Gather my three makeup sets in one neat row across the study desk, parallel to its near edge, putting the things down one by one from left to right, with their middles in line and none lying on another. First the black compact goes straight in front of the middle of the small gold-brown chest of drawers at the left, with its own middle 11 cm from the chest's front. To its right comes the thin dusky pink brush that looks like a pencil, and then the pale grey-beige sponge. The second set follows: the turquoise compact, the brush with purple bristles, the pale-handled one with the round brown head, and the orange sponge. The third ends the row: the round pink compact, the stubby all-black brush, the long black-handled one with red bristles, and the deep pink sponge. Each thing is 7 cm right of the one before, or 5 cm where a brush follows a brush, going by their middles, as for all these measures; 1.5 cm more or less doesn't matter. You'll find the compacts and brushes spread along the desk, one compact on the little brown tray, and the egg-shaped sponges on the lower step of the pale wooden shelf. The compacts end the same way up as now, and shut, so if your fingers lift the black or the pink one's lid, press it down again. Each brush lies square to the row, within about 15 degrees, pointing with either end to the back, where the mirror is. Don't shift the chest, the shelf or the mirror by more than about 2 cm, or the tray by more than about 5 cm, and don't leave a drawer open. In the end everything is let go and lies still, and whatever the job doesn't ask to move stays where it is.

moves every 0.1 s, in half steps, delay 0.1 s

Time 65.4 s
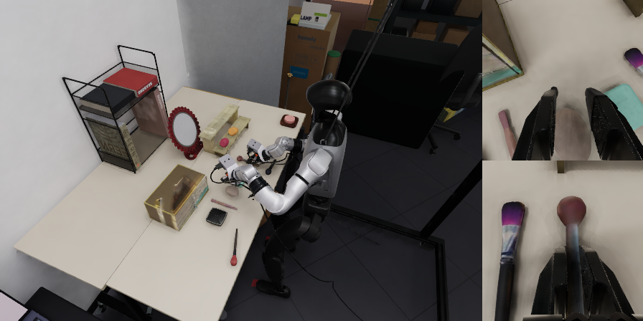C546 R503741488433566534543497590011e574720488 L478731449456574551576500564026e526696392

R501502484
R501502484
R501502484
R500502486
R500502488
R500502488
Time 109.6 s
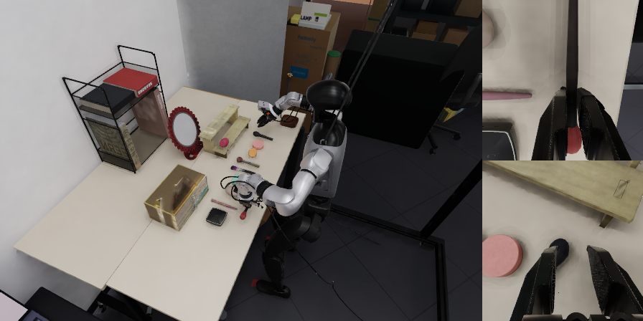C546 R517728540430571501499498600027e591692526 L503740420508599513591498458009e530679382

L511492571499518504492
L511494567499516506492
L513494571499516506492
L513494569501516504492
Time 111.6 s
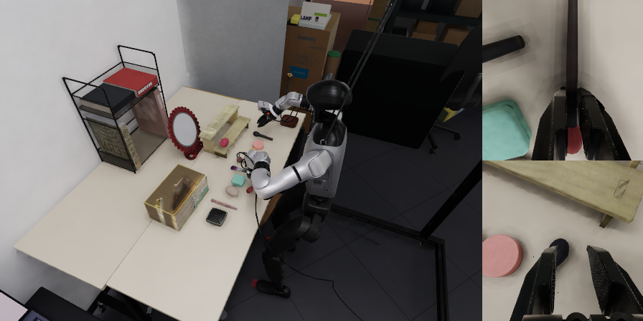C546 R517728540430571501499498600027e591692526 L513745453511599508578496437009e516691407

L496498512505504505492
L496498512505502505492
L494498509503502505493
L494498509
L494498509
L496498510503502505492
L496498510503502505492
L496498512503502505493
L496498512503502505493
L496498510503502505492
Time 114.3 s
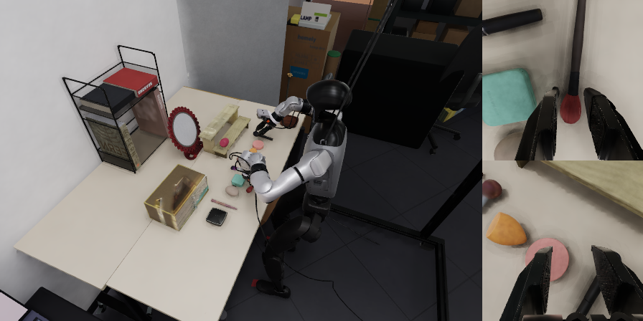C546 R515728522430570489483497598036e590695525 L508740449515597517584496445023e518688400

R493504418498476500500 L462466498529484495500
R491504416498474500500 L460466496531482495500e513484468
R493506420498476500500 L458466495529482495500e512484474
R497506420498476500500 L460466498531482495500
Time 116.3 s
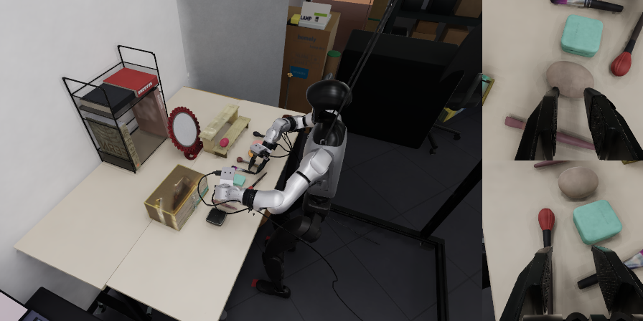C546 R508730458449567446426499568036e562704511 L485732437511574567599499484023e525689389

R499506467500490500500 L497494504
R499504469500492500500 L498496500
R499502471500494502500
R498502473
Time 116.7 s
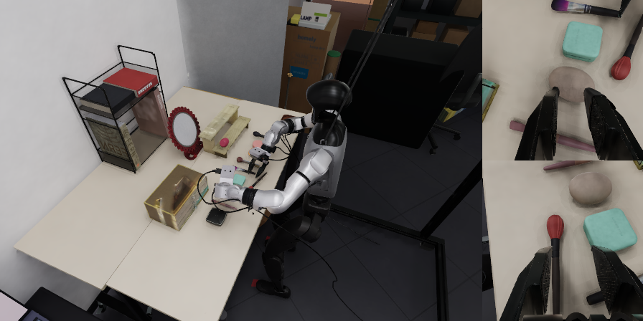C546 R507731454452567444424499564036e560704509 L485731438511573568599501484023e524689389

R498504473
R498504473500494502500 Le496490499
R500502476500494502500 Le496488499
R499500482 L502504500
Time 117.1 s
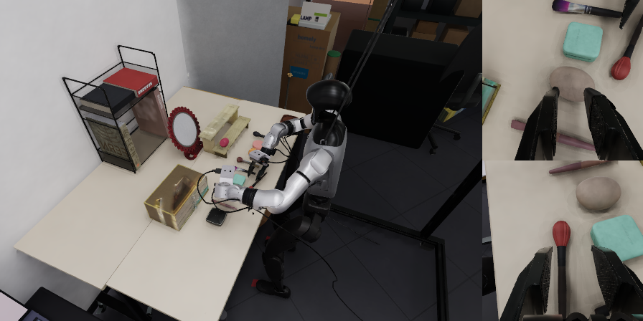C546 R507732451452567443423499564036e559705507 L485730438511573568599501484023e524688389

R501498484 L502506500
R502498488
R502498490
R502496488
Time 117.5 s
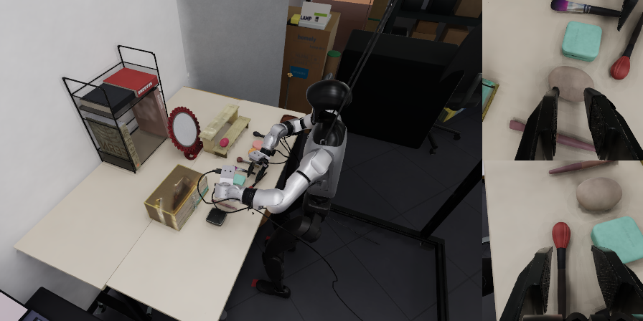C546 R506732450452567443423499563036e559705507 L485731438511573567599500483023e524687389

R502496488
R501498492
R503500496
hold
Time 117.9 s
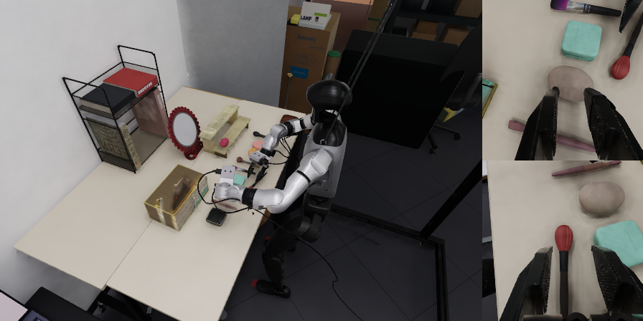C546 R507732449452566442422498563036e558705506 L485731438511573567599500483023e524687389

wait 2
R511504506
R520508515
R525518518
R526524516500502500500
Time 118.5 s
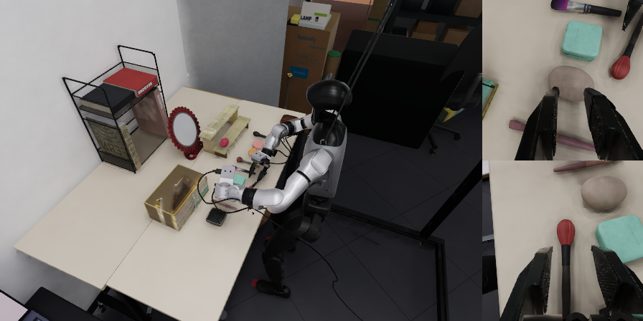C546 R509733451453567442422498562036e560705507 L485731438511573567599500484023e524687389

R519528507
R513526504
R508524503
R505518505
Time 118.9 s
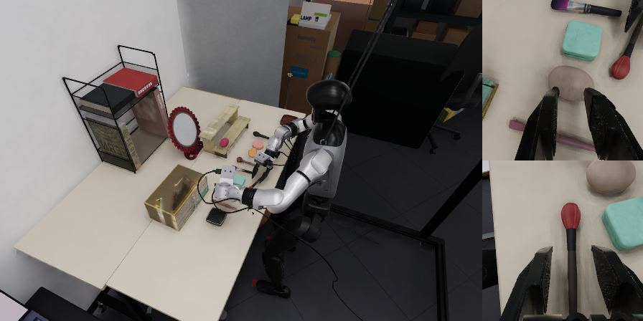C546 R512737452452566442422498563036e564707509 L485731438511573567599500484023e524687389

R502518502
R502518500
R502524500
R502522498
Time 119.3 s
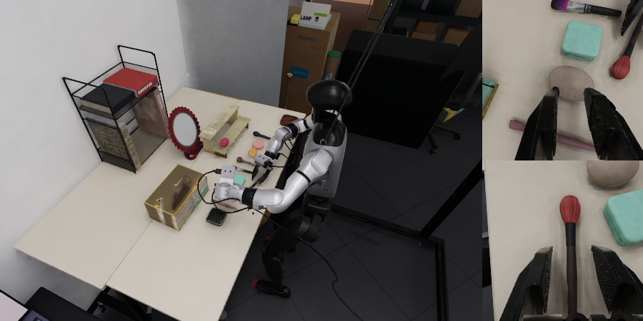C546 R512739452452566443422497563036e565708509 L485731438511573567599500484023e524687389

R500520498
R502514498
R502510500
R504506501
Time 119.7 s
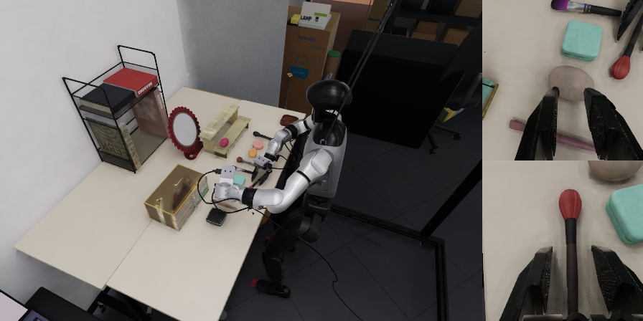C546 R511742452452566443422497563036e565708509 L485731438511573567599500484023e524687389

R504506501
R504504499
R504504499
R502504500
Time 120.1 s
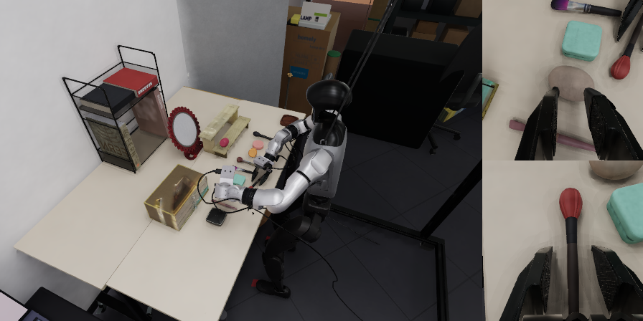C546 R511742452452566443422498563036e566708509 L485731438511573567599500484023e524687389

hold
hold
hold
R502500500500500498464
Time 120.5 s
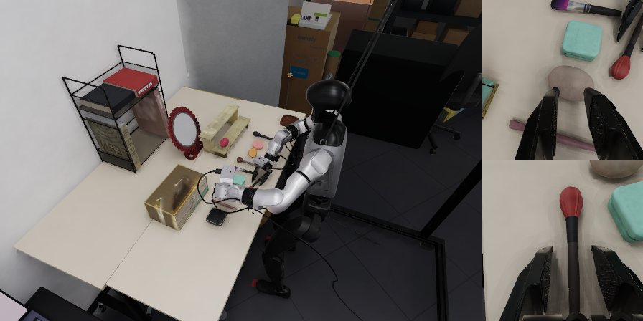C546 R512742452452566443422498563036e566708509 L485731438511573567599500484023e524687389

R502500500500500498464
R502500500500500498479
R502500500500500500492
R500500500500500500492
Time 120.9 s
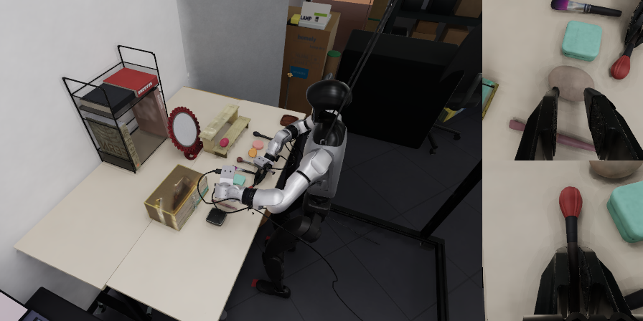C546 R511742452452566443422498563009e566708509 L485731438511573567599500484023e524687389

R500500500500500500492
R502484500
R502466502
R503448519500508500492
R500438538499518504492
R504446561499528504492
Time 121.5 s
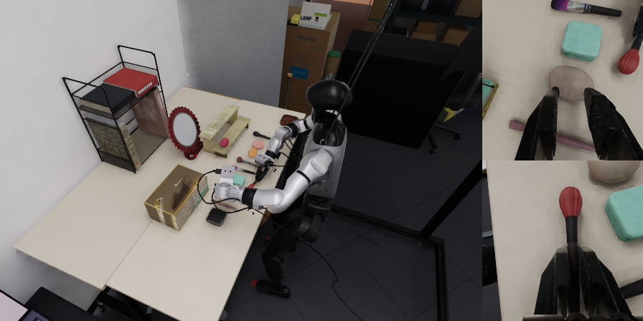C546 R513737454452568444424499565009e566708510 L485731438511573567599500484023e524687389

R507456572498532502492
R504466563498528502492
R504472565499528504492
R507476572499530504492
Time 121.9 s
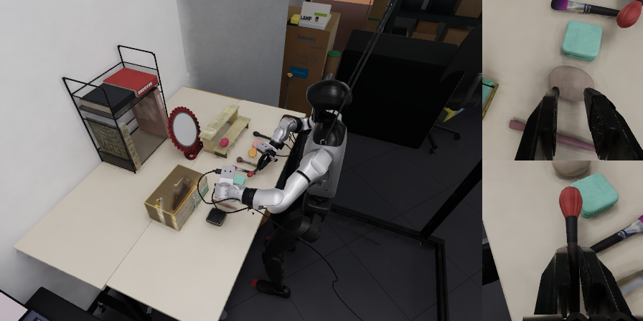C546 R514731465443568453436499577009e571708513 L485731438511573567599500484023e524687389

R505480570499528504492
R505480570499528504492
R506482576499530504492
R507486570499528504492e543482525
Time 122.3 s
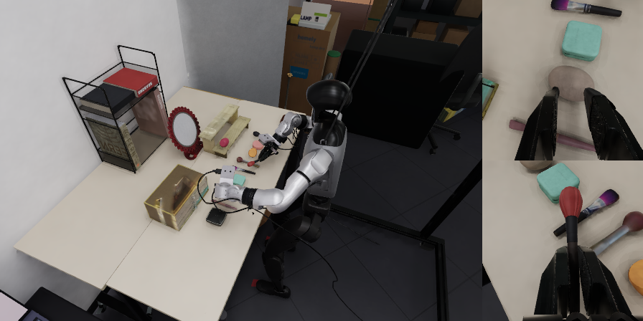C546 R516729478436568464450499587009e579708516 L485731438511573567599500484023e524687389

R505486572499530504492e544478525
R504486574499532504492
R504488565497528504492
R505488572499530504492
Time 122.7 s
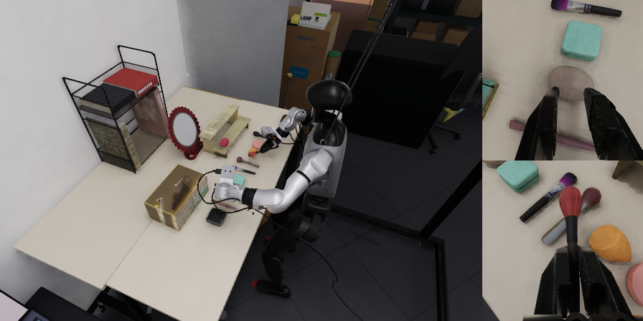C546 R518728491431568476466498594009e587705519 L485731438511573567599500484023e524687389

R506490578499532504492
R506494574499530504492
R504494578499532504492
R505494584501534504492
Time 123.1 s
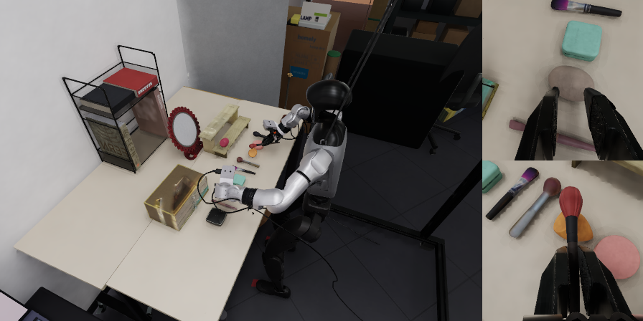C546 R521728503428568488482499598009e593704520 L485731438511573567599500484023e524687389

R505496580501530504492
R507498582501532504492
R506498588503534505492
R507500580504530503492
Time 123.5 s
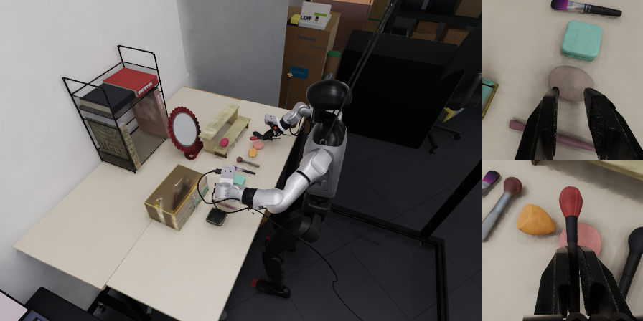C546 R522729515426568500500499600009e598703520 L485731438511573567599500484023e524687389

R509502584504532503492
R510506589504534503492
R511506583502532502492
R511512581502532502492
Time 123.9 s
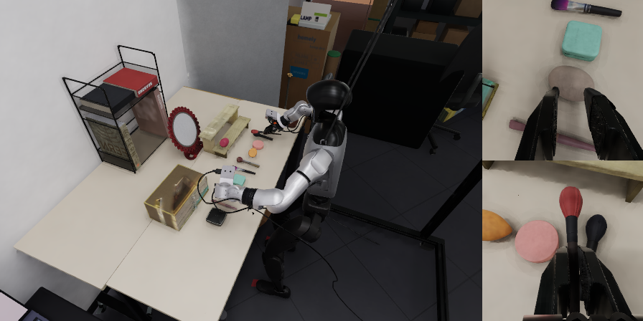C546 R524730528428568514517499598009e600702519 L485731438511573567599500484023e524687389

R512516579502532502492
R512518577504532501492
R510522562504524501492
R506524548504516501492
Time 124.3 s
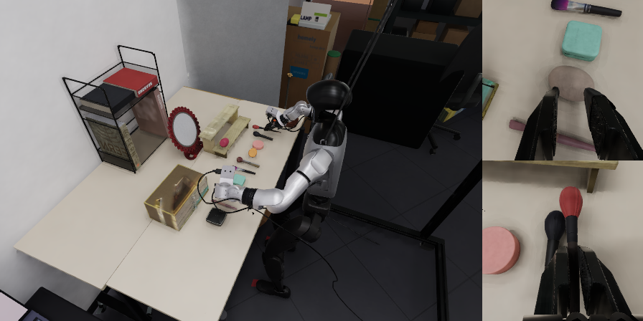C546 R527734539431568525533499594009e600703518 L485731438511573567599500484023e524687389

R504522539504510503492
R503522529504508501492
R502514523504506501492
R504512515
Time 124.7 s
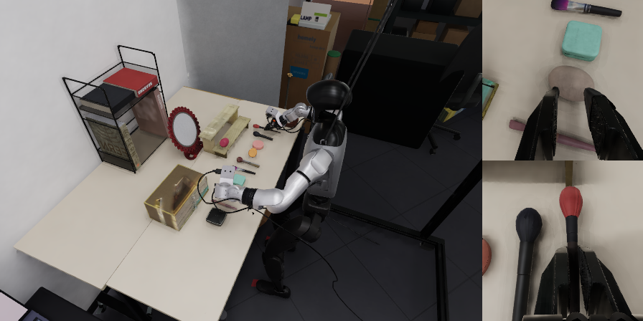C546 R527738545432568529539499592009e600704518 L485731438511573567599500484023e524687389

R502510512
R500512510
R503516509
R503516509
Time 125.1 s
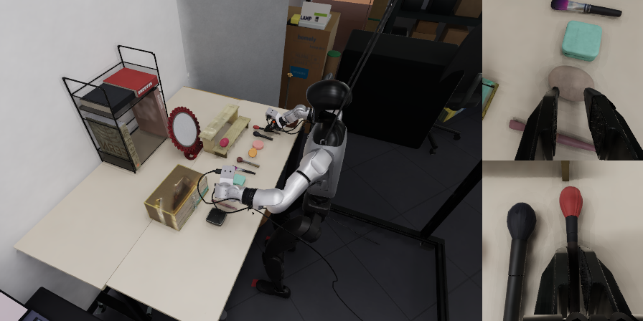C546 R527741545433568530539499592009e600705517 L485731438511573567599500484023e524687389

R503508509
R503502509
R503502507
R503500509
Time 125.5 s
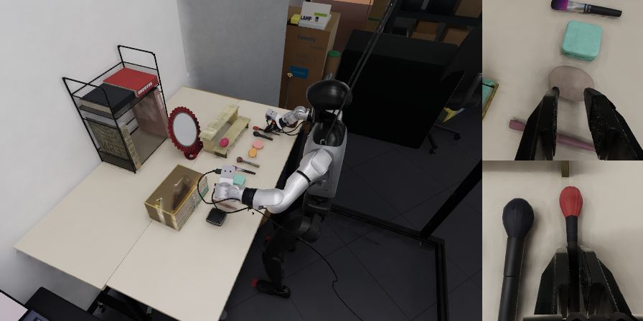C546 R527742545432567530539499592009e600705517 L485731438511573567599500484023e524687389

R503500507
R503500507
R503500507
R503500505
R503500505
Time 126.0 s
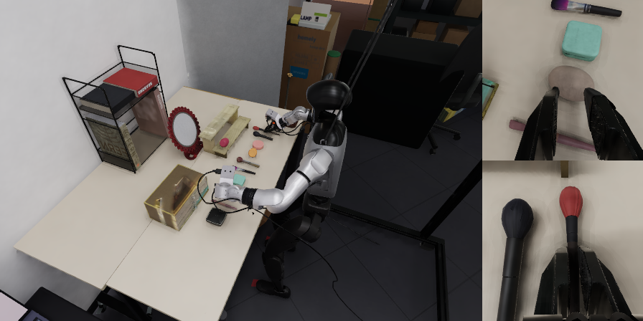C546 R527742546432567530540499592009e600705517 L485731438511573567599500484023e524687389

hold
hold
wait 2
R500500500500500500540
R500500500500500500540
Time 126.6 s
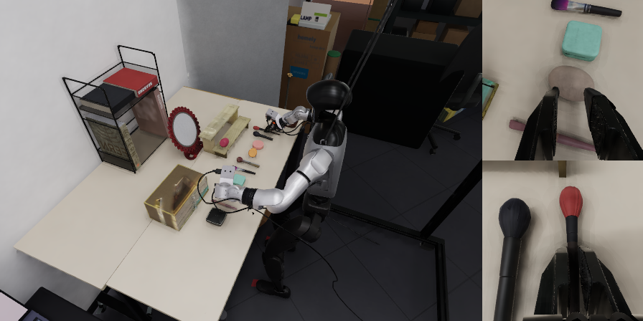C546 R527742546432567531540498592013e600705517 L485731438511573567599500484023e524687389

R500500500500500500530
R500500500500502500510
hold
hold
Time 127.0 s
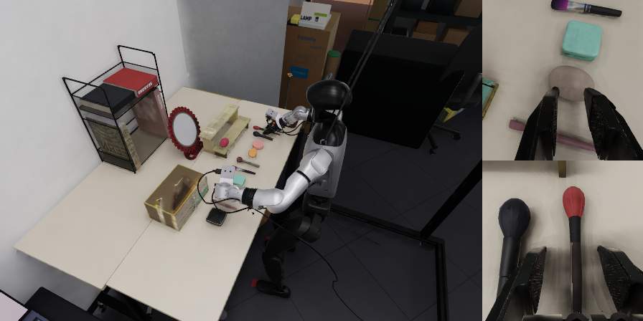C546 R528742546433567531540498592047e600705517 L485731438511573567599500484023e524687389

hold
R501484494
R503468492
R487450478499500504500
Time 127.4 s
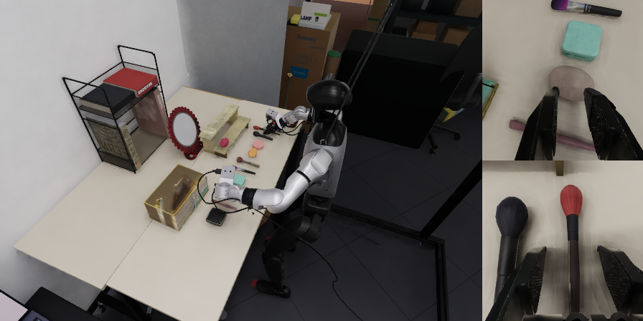C546 R528742546434568532541497591047e600705517 L485731438511573567599500484023e524687389

R471440467503500507500
R455446450503502509500
R448452445503502509500
R455464450501502506500
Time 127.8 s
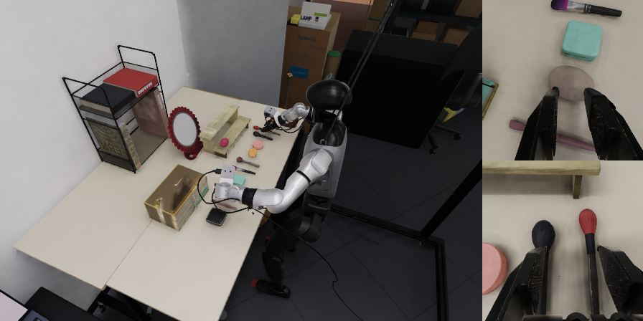C546 R523733540432565533542497591047e597707517 L485731438511573567599500484023e524687389

R455468452503502507500
R452474446503502507500
R454476448
R452476446501500504500
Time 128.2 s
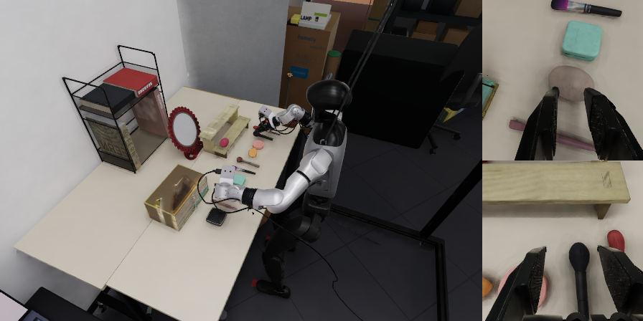C546 R515727532430562536545498589047e587711514 L485731438511573567599500484023e524687389

R448476443503500505500
R450480445501500504500
R452482448503500505500
R446480443503502505500
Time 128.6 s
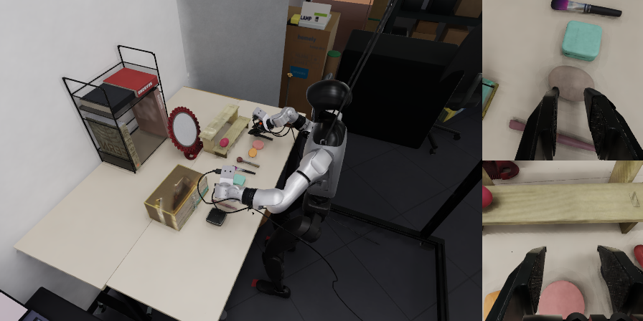C546 R507723524429559539546498589047e577713509 L485731438511573567599500484023e524687389

R450480447503502507500
R449480451505502505500
R446480449505502505500
R446480449505502507500
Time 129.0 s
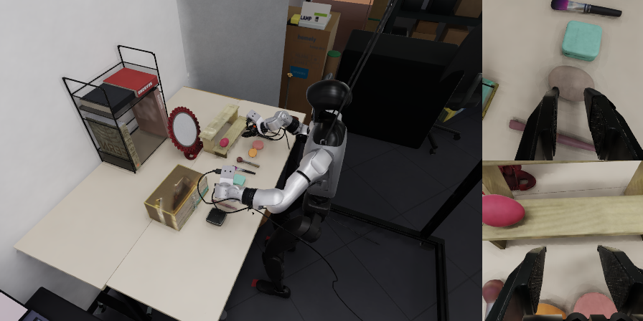C546 R499720516428557541548498588047e569713504 L485731438511573567599500484023e524687389

R451484452505502507500
R454484456505502507500
R456482456505500507500
R463484464503500505500
